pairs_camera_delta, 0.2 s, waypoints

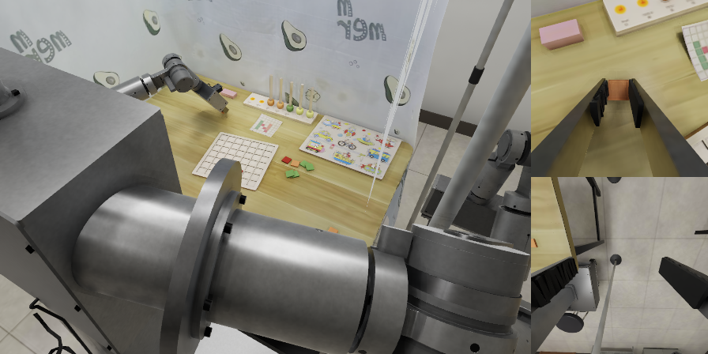R 411 146 865, 1 66 75, 87 37 -34, 96. L -158 -255 1424, 42 31 85, 66 54 -52, 23. Camera 890, -1 -69 -72

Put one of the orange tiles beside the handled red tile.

L: position x=+20 y=+14 z=-14 rotation rx=+0.0 ry=+0.1 rz=+0.0 grip=-12
